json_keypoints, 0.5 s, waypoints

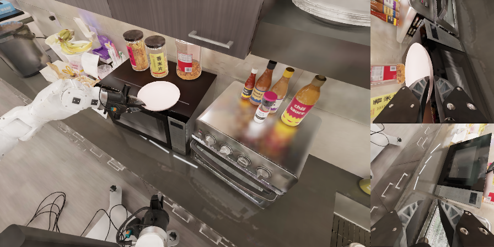R 373 -308 194, 63 46 -63, 51 37 78, 28. L 614 -49 311, 69 -40 -61, -62 11 -78, 6. Camera 288 -481 847, 51 34 -79, 55 -84 -1
{"right": {"points": [298.0, -363.2, 269.2, 361.0, -317.5, 174.7, 385.6, -299.5, 212.3]}, "left": {"points": [531.0, -0.9, 384.1, 605.8, -47.2, 301.4, 621.8, -49.9, 321.4]}}

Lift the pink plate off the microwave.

{"right": {"points": [297.3, -363.5, 269.0, 360.4, -317.3, 175.0, 385.0, -299.9, 212.1]}, "left": {"points": [528.1, 2.8, 392.1, 603.8, -45.0, 311.6, 616.0, -47.6, 327.2]}}
